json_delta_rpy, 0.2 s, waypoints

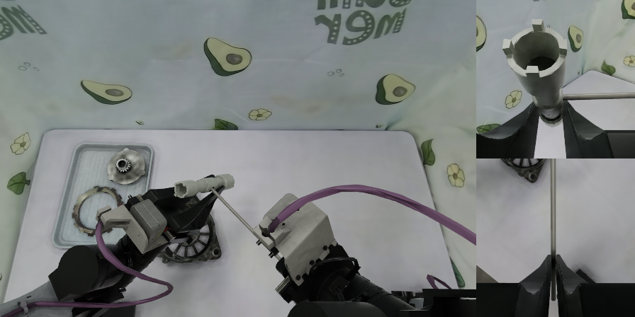R 70 -83 281, 47 42 -77, 67 -74 1, 4. L 208 32 246, 62 -73 28, -76 -65 0, 22. Camera 52 -5 728, 38 -1 -92, -3 -100 0

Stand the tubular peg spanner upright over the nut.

{"right": {"position": {"x": 2.0, "y": 1.2, "z": 0.0}, "rotation": {"roll": 0.0, "pitch": -0.1, "yaw": -0.1}, "grip": 0.00}, "left": {"position": {"x": -0.3, "y": 0.3, "z": 0.1}, "rotation": {"roll": 0.0, "pitch": 0.0, "yaw": -0.2}, "grip": 0.06}}
